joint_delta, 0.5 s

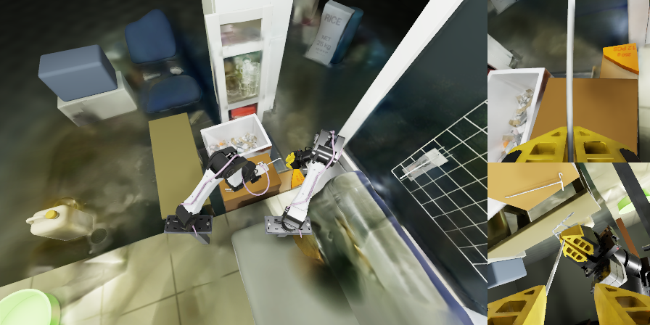R joints -27 144 96 -81 -44 64, 340 -266 314, -9 83 -56, -94 12 32, 34. L joints -46 141 49 60 -3 23, 337 -113 240, 62 -57 -54, -78 -51 -36, 3. Camera -197 -12 1264, 49 -1 -87, 1 -100 1

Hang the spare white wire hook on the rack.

R531581515504307697501 L497511536536457482497
